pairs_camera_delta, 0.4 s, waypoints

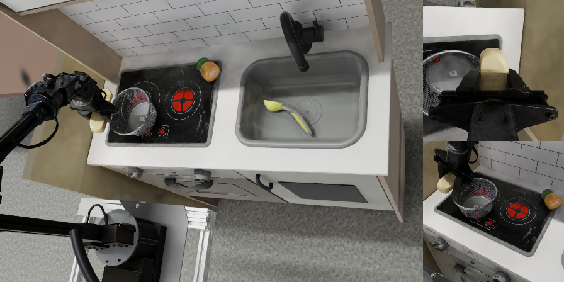R -235 -56 866, 9 27 96, -99 -11 12, 32. Camera 700, -45 -29 -84

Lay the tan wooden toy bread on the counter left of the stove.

position x=-33 y=+28 z=+32 rotation rx=+0.5 ry=-3.9 rz=+1.0 grip=-32
